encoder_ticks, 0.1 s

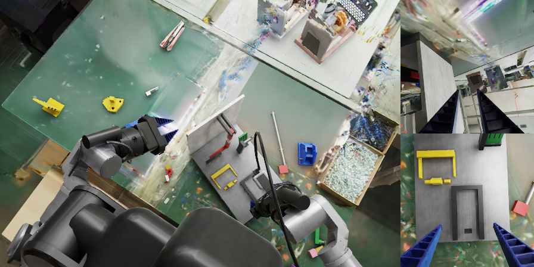R joints -40 -53 54 -117 -53 66 -92, 314 -93 72, 16 37 -91, 93 -38 1, 88. L joints 26 23 13 -135 52 53 -49, 333 263 153, 72 -27 -64, 49 85 20, 32. Camera 118 25 1130, 24 15 -96, 53 -85 0
1588,1449,2662,715,1441,2802,1002,88,2341,2306,2198,517,2635,2648,1494,32

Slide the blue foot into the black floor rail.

1588,1449,2662,715,1441,2802,1002,88,2420,2210,2132,521,2620,2589,1518,32
